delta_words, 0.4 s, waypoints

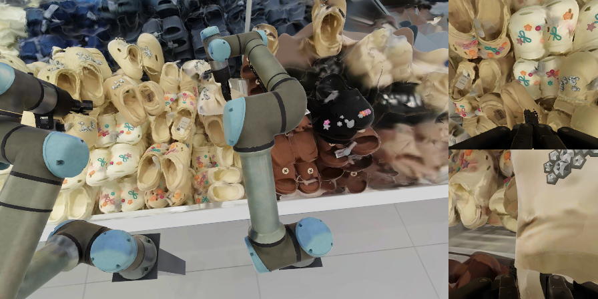R 21 840 741, 26 90 -35, 1 36 93, 28. L -425 547 449, -4 87 48, -100 -1 -5, 0. Camera 1891, -1 87 50, 100 1 0

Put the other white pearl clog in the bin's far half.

R down 2 tipaway 0 close 27 L open 1
